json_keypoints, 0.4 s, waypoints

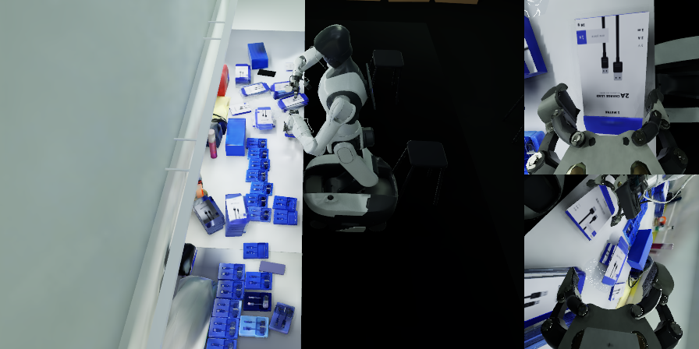R 301 -282 182, 20 80 -57, 46 44 77, 120. L 282 -88 25, 3 -55 -83, -99 9 -10, 118. Camera 324 2261 2208, 5 -66 -75, -100 -7 -1
{"right": {"points": [277.7, -377.8, 250.3, 269.4, -312.7, 128.0, 333.4, -251.5, 235.9]}, "left": {"points": [277.7, -21.8, 125.4, 213.2, -81.9, 18.6, 350.3, -94.1, 32.3]}}

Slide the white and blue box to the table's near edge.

{"right": {"points": [277.9, -377.6, 250.4, 269.3, -312.7, 127.9, 333.6, -251.2, 236.2]}, "left": {"points": [279.5, -24.3, 122.2, 218.0, -84.8, 15.2, 350.6, -96.3, 29.2]}}
